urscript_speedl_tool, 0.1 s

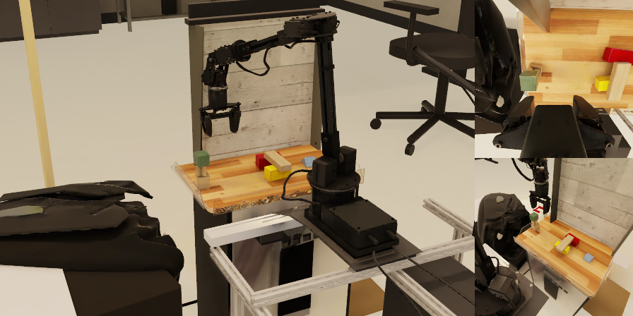R -39 499 1318, 2 100 -5, 91 0 42, 52. Camera 639, 0 40 92, 100 0 0

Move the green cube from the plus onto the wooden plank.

speedl(in_tool([-0.006, -0.049, 0.029, -0.02, -0.02, -0.03]), a=5)
rq_move(0)
